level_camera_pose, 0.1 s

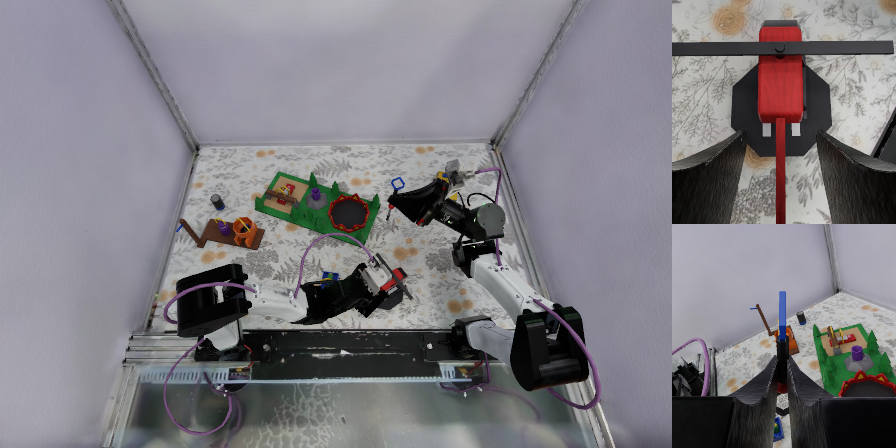R 128 641 446, -87 -24 43, 35 32 88, 9. L 92 896 314, 74 48 47, 53 1 -84, 58. Camera 965, -2 86 51, 100 2 0
R532660362413476543535532588009 L523724328574548547553501416058

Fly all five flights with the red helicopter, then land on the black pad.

R532660362413476543534532588000 L527723331575546548554500416059
